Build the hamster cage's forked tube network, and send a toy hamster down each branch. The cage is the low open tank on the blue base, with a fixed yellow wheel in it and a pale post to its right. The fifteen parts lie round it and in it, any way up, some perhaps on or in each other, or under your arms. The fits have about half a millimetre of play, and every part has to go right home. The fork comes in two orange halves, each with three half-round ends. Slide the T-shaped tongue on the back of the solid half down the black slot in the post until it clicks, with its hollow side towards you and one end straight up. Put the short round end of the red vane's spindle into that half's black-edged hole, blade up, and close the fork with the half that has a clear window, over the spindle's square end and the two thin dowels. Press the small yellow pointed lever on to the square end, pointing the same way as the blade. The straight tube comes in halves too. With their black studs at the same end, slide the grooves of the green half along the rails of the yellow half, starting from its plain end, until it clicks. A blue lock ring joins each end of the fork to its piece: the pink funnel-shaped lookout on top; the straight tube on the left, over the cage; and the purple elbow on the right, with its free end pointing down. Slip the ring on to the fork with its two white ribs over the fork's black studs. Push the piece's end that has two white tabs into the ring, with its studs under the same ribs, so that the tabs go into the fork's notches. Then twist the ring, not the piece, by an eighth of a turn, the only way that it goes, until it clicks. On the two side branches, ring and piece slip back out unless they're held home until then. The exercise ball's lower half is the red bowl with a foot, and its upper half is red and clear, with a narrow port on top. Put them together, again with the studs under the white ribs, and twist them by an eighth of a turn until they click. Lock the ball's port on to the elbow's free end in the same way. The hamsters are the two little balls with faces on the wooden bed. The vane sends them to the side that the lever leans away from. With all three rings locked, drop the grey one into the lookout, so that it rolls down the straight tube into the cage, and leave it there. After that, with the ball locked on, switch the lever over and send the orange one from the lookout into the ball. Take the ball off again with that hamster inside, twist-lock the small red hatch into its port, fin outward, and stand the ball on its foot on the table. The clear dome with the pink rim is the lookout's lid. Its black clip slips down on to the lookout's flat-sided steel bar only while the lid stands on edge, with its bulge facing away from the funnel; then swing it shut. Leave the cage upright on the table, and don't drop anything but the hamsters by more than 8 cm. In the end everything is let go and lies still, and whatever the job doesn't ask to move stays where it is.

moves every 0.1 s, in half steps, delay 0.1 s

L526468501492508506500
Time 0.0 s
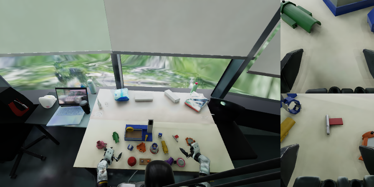C545 R587744349453545576588511547082e588719274 L459752344539547579590499457082e455722265

L552434502487516513500
L578420500481524517500
L586428498477524517500
L584450496475524517500
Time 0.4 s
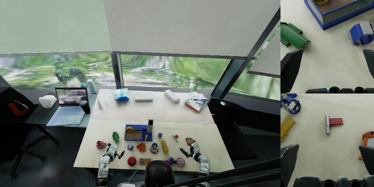C545 R587744349453545576588511547082e588719274 L467740345542556572585503448082e451718269

L580470492473524517500
L554490489479516513500
L554502489479516515500
L564504493477518517500
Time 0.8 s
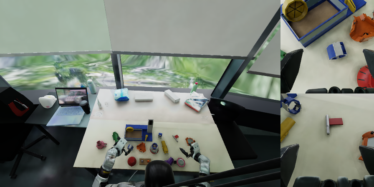C545 R587744349453545576588511547082e588719274 L481733346545567559577504436082e448713282

L548504496483514515500
L546522492479514515500
L552528496479516515500
L546522500483514513500
